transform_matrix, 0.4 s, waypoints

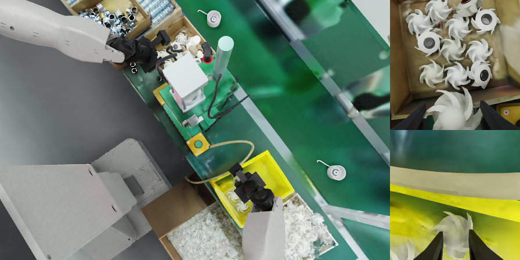R 491 -234 39, -4 38 -92, 100 9 -1, 24. L 499 298 133, 46 -4 -89, -8 -100 0, 51. Camera 397 -85 1117, 6 9 -99, 82 -58 -1
right matrix: -0.077 0.996 -0.041 0.491 0.921 0.086 0.381 -0.234 0.383 -0.009 -0.924 0.039; gripper: 0.024
left matrix: 0.883 -0.078 0.462 0.499 -0.068 -0.997 -0.038 0.298 0.464 0.002 -0.886 0.133; gripper: 0.051

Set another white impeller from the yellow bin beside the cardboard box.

right matrix: -0.041 0.999 -0.028 0.489 0.920 0.049 0.388 -0.238 0.389 -0.010 -0.921 0.055; gripper: 0.027
left gripper: 0.010
